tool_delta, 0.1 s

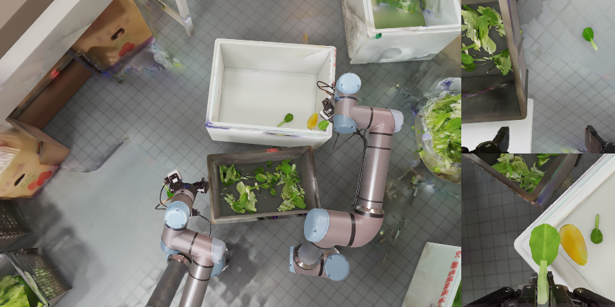R 365 1344 381, 7 99 -10, -65 12 75, 13. L -230 1296 112, 0 88 47, -100 -1 1, 88. Camera 1722, -5 98 17, 100 6 0

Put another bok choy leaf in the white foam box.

R542609516503498504487
